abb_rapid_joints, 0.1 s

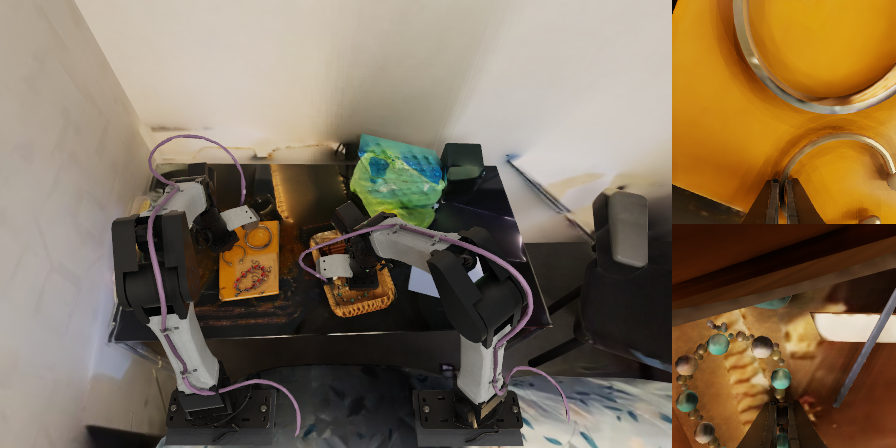R joints 36 111 68 -43 -7 -59, 276 -25 19, -1 14 -99, 100 9 0, 5. L joints 8 113 75 -50 6 62, 361 284 36, 5 -9 -99, -80 -59 1, 3. Camera -89 30 893, 52 -1 -86, 0 -100 1
T_ROB_R: MoveAbsJ [35.8,111.3,68.5,-42.9,-6.7,-59.0], vmax, fine, tool0;
T_ROB_R: g_MoveTo 4.9;
T_ROB_L: MoveAbsJ [8.1,112.9,75.0,-49.9,5.7,61.6], vmax, fine, tool0;
T_ROB_L: g_MoveTo 3.5;

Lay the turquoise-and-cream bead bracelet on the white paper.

T_ROB_R: MoveAbsJ [35.8,110.8,67.9,-43.5,-6.4,-58.6], vmax, fine, tool0;
T_ROB_R: g_MoveTo 0.0;
T_ROB_L: g_MoveTo 16.6;
